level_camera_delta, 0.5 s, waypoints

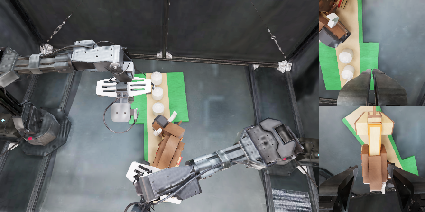R 11 663 94, 10 97 22, -89 -1 45, 55. L -92 614 315, 0 100 1, -100 0 -6, 0. Camera 867, 1 90 44, 100 -1 0

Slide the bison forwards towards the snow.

R492564501519498488501 L500500500
